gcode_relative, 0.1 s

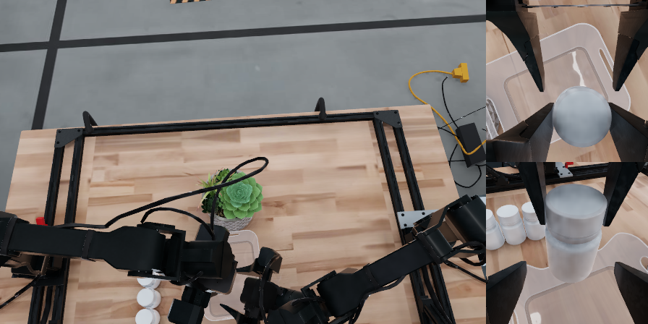R -95 16 141, 31 82 -48, 94 -35 1, 67. L -83 44 178, -14 -38 -91, -94 35 0, 37. Camera -170 -5 962, 40 -3 -91, -7 -100 0

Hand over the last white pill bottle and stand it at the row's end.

T1 G91 G1 X-1.2 Y-20.2 Z1.9 A0.0 B0.0 C0.0 S68.3
T2 G91 G1 X8.9 Y17.0 Z-1.4 A0.1 B0.0 C-2.0 S26.2
